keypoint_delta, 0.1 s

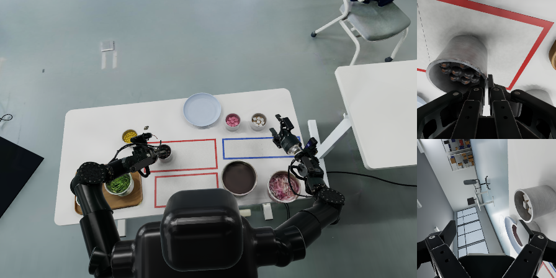R 276 1156 595, -40 19 89, -13 95 -27, 88. L -269 1244 476, 0 91 41, -96 11 -25, 6. Camera 1313, -2 91 40, 100 2 0

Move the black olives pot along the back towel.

L500477502506499504494500501
